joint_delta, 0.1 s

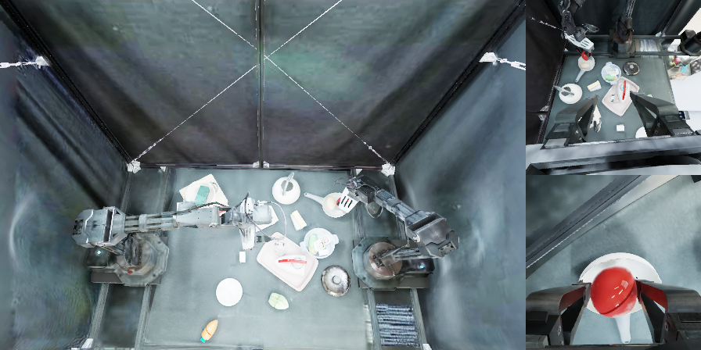R joints -64 -9 44 1 55 151, 232 -345 70, -1 0 -100, -83 56 1, 45. L joints 6 -2 0 -1 43 2, 49 -35 317, 6 -74 -67, -100 -8 -1, 60. Camera -228 -13 1246, 45 0 -89, 1 -100 0

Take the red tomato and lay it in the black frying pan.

R504523523500462502487 L500500500500500500501
